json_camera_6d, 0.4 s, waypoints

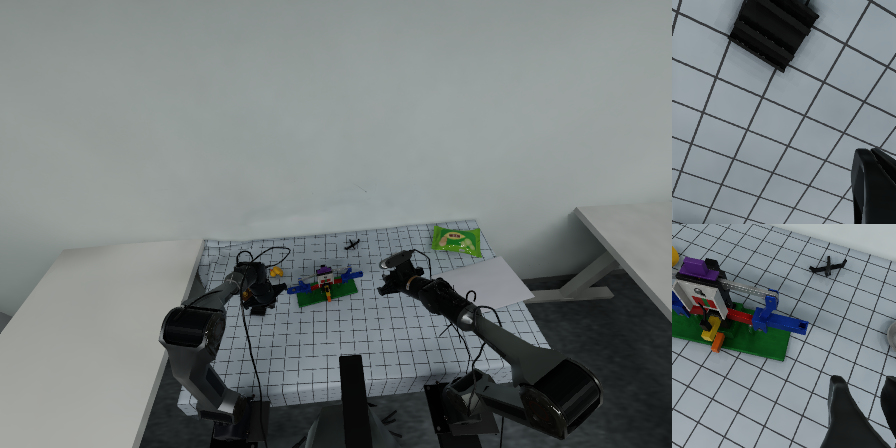R 163 159 823, -30 -1 95, 89 -36 28, 22. L -221 275 922, 9 63 77, 89 -40 22, 0. Camera 984, -3 -66 -75
{"right": {"position": [0.163, 0.159, 0.823], "rotation": [-0.337, -0.934, -0.119, 0.893, -0.357, 0.276], "gripper": 0.022}, "left": {"position": [-0.221, 0.275, 0.922], "rotation": [-0.451, -0.660, 0.600, 0.887, -0.402, 0.224], "gripper": 0.000}}

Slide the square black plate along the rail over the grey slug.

{"right": {"position": [0.163, 0.159, 0.823], "rotation": [-0.338, -0.934, -0.119, 0.892, -0.358, 0.276], "gripper": 0.023}, "left": {"position": [-0.243, 0.302, 0.919], "rotation": [-0.714, -0.444, 0.541, 0.687, -0.591, 0.423], "gripper": 0.044}}
